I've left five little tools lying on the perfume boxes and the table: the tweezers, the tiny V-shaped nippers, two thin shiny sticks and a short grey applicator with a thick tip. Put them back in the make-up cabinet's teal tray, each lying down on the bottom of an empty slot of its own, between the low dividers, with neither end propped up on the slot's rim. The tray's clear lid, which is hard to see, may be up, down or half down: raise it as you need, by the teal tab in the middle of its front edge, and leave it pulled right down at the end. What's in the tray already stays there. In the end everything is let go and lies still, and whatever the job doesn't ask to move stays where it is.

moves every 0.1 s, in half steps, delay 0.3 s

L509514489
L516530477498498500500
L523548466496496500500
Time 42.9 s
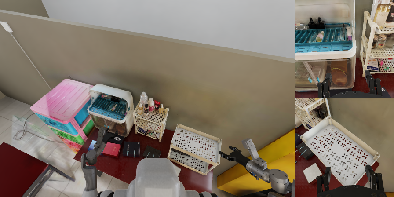C547 R620700332468558575592500540072e622706219 L435736384529528592595499470072e422753253

L527556464494494500500
L531560461492494501500
L531558461494494500500
L531558461494492498489
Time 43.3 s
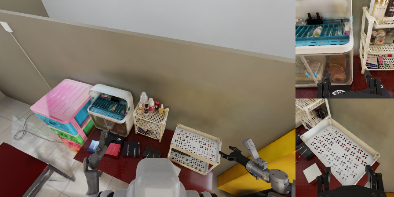C547 R620700332468558575592500540072e622706219 L438742380526529592596499473072e426754246

L531560459492492499489
L531558461492492501481
L531558461492492501487
L533558461492492499481
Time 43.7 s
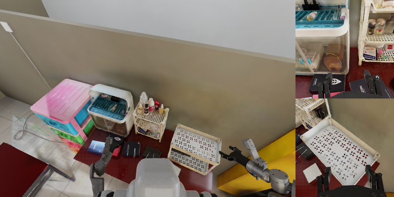C547 R620700332468558575592500540072e622706219 L444753373521533592598499478066e434752235

L531558461490492499487
L531558461490492501481
L531556461490492501487
L533556457488492499483
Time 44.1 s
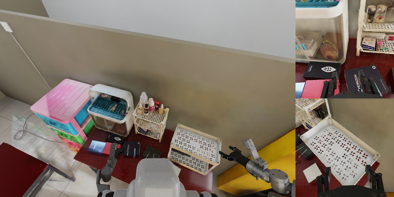C547 R620700332468558575592500540072e622706219 L449765366515538591599499485044e441749226

L533556457488490501489e506476469
L529554464490490501493e496480478
L528552470490496501500
L518540479492496501500
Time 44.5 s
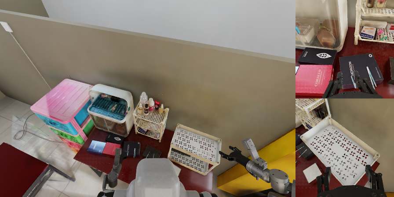C547 R620700332468558575592500540072e622706219 L454775358508544589600500492023e447745219

L513534487
L510530493e486500503
L506528496496498500500e480502506
L504518498
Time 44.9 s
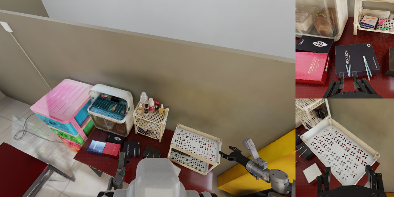C547 R620700332468558575592500540072e622706219 L458784353503549587600500496019e447743216

L504512502
L502514502
L502516502
L500516502e485504507
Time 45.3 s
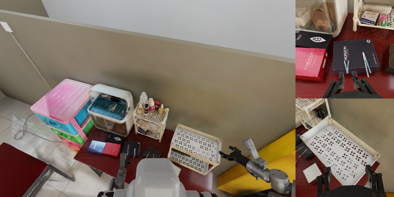C547 R620700332468558575592500540072e622706219 L460788352503550586600500497019e445743217

L500516504e483504509
L500510504
hold
hold
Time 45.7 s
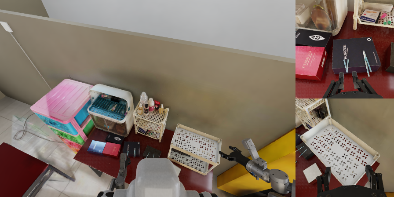C547 R620700332468558575592500540072e622706219 L460791353502550586600500497019e444744218

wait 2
L499518516502498500500
L499538532504498500500
L501546534504498500500
L501542532504500502500
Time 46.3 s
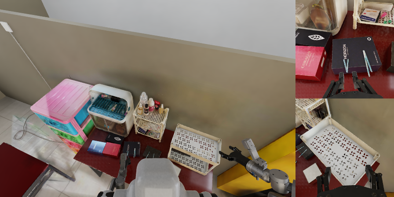C547 R620700332468558575592500540072e622706219 L460793354502550587600500497019e443745219

L502536524
L501530516
L503516508500500498494e491506513
L502504502500500498494e490502505
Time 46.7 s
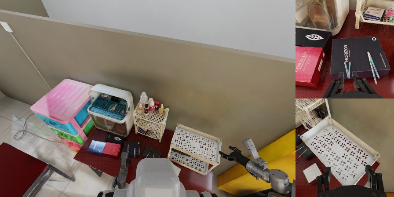C547 R620700332468558575592500540072e622706219 L459801360501548588600501498019e444749225

L502500500502500502490
L502500500500500500492
L502502498498500500494
L500500500500500500495
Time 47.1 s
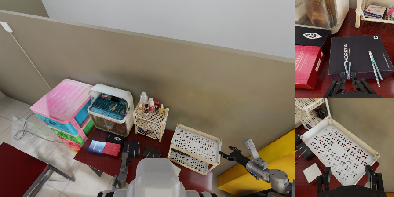C547 R620700332468558575592500540072e622706219 L459803362501547588600500498012e443751227

L500502500500500500495
L500500500500500500495
L500488500500500500504
L500476500
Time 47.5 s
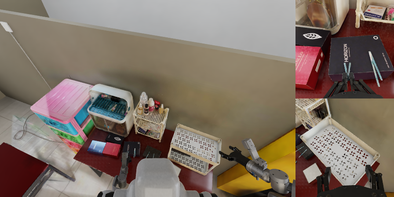C547 R620700332468558575592500540072e622706219 L459803362501547588600500498006e443750227

L496450498
L492434497
L484420499
L476414500
L474426502
